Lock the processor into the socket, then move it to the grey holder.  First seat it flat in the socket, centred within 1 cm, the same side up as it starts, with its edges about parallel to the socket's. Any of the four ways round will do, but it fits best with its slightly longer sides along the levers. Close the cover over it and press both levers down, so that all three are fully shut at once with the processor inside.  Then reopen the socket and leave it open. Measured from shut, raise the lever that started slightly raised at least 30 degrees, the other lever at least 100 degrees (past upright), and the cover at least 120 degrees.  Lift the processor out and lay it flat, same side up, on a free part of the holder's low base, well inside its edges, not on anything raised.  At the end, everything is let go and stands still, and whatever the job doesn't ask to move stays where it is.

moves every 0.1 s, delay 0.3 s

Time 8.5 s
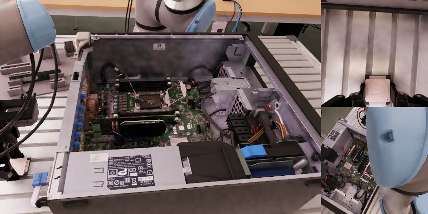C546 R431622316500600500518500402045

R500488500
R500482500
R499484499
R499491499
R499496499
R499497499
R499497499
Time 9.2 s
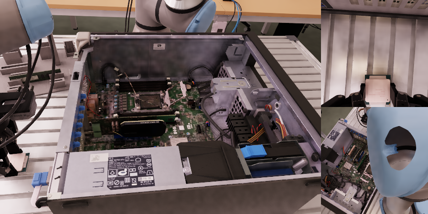C546 R432618316500600501518501402045

R499497499
R499498499
hold
hold
hold
hold
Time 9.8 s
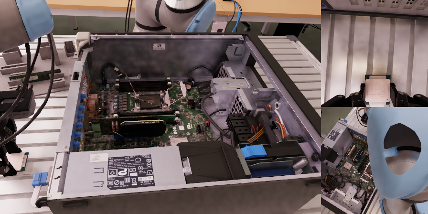C546 R431617316500600501518500402045

R503491501
R511469503
R523438508499501500490
R537412515
R549397525500502500490
R558394535500502500490
R561400544500503500490
R559414547
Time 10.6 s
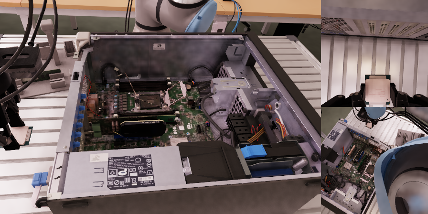C546 R441593320500600500517500401045

R549434542500502500490
R533460529
R515483513
R504497503
hold
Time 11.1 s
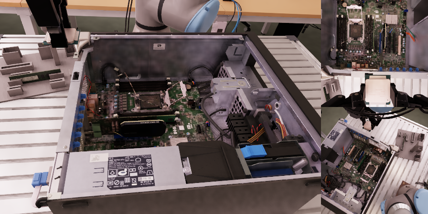C546 R465554339500600500513500401045

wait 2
R503507500
R512526502
R526551507
R539573515
R549585524
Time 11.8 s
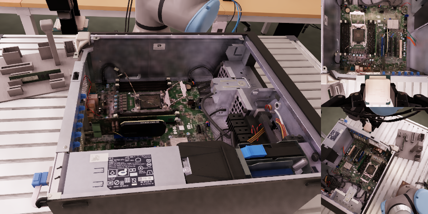C546 R468553341500600500513500401045

R555590534
R556587542500501500490
R551576544
R541559540
R526537528
